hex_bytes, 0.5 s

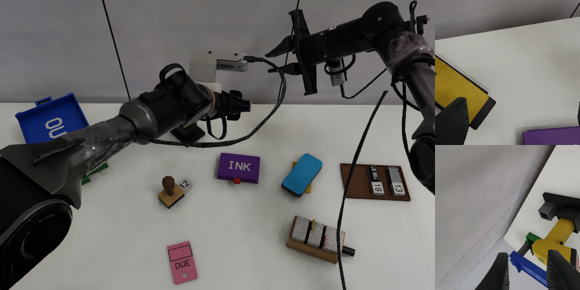R 119 489 576, -70 62 35, 20 65 -74, 24. L -7 524 490, 19 75 64, 98 -9 -19, 73. Camera 688, 0 80 59, 100 0 0

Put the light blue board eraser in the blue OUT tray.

800800800800800800BF86ECAA58BB72F80B95743A
